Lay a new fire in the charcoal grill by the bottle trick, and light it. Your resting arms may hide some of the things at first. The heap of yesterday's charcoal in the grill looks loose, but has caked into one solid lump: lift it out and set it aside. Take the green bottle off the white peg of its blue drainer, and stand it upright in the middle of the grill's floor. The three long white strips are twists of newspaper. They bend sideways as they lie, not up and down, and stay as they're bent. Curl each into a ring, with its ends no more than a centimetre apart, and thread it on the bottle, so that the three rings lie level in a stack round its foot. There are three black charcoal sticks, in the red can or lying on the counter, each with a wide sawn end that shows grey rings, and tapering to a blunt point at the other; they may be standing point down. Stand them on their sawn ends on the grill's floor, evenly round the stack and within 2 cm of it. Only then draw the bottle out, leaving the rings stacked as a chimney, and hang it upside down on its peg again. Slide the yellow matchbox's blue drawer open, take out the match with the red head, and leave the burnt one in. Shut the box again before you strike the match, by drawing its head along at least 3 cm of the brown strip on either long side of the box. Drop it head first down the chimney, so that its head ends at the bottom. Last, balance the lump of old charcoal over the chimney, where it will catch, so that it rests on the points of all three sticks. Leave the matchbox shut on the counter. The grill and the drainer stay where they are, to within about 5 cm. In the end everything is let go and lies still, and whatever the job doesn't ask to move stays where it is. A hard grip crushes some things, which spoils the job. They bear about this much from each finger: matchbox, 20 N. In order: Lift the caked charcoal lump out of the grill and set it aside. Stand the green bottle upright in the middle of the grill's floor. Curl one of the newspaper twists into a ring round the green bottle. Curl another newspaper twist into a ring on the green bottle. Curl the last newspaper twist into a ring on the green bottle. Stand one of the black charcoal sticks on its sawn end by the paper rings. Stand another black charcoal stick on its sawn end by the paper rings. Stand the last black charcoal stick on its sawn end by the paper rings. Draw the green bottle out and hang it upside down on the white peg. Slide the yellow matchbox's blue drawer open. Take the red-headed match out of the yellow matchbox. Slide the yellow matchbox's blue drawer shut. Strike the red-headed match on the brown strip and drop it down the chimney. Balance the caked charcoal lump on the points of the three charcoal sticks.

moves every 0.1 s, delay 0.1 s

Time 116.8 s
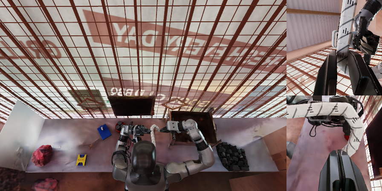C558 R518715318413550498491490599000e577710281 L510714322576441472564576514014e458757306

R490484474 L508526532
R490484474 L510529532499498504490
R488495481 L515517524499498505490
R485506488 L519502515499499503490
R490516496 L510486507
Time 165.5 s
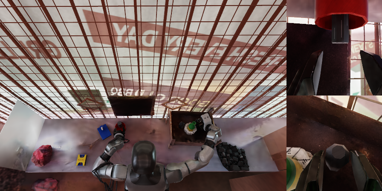C558 R592758356470564571592501539032e577726287 L449777349487555583401498486050e426755276

R496505500
R496507499
R496507499
R497507498
R497507498498500502514
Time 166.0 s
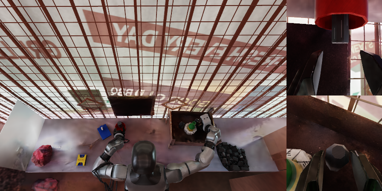C558 R591758356470562572592500539032e577727286 L449777349487555583401498486050e426755276

R497507498498500502509
R498507498498500502507
R499502499
hold
hold
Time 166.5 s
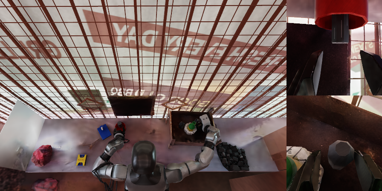C558 R591761355469563571592502539041e577727286 L449777349487555583401498486050e426755276

R500498501
R500498501
hold
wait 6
L499504508501500500500
L498508517502500500500
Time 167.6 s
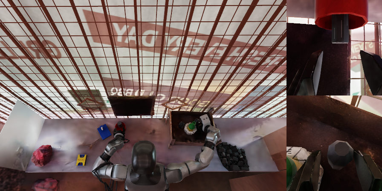C558 R591760356469563571592502539041e577727286 L449778351488554583401498486050e427756277

L497508514
L496509513501499500500
L496508513502499500500e499496508
L497508515e499494510
L497506509
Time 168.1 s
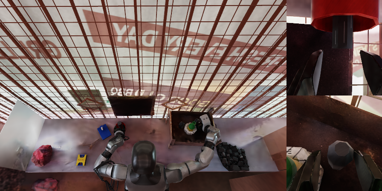C558 R591760356469563571592502539041e577727286 L448781357487552584401498486050e428756280

L498506507
L497503508502500500500
L497502509
L498503509e498492507
L498503509e497490509
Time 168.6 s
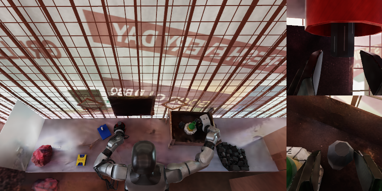C558 R591760356469563571592502539041e577727286 L447783360487551585401498486050e428755282

L497504508
L501507503
L500503502500499498460
L501501501500499498460
L500500501500500498464e498496502
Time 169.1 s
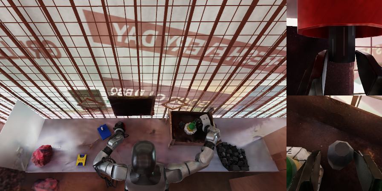C558 R591760356469563571592502539041e577727286 L447784362487550586401498486031e428753285

L499500500500500499469e497495502
L499500500500499499469
L501500500500499498469
hold
hold
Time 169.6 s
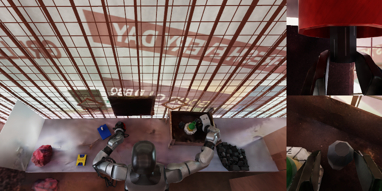C558 R591760356469563571592502539041e577727286 L447784362487550586401499485031e427753285

hold
hold
R501488497 L499483500
R502476494 L499467500
R504468485 L501454500
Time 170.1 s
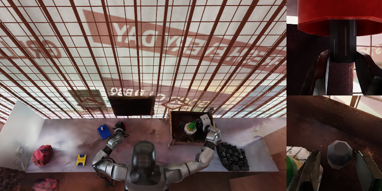C558 R592755354470564571592501539041e578725284 L446777362486550585401498485031e426750286

R506466478 L503452500
R486468491505495505509 L510467497498500492490
R464470508509490509509 L516483494496500485490
R451470519513487511506 L522491492494500478490
R452469519513487511500 L525489492493499474490
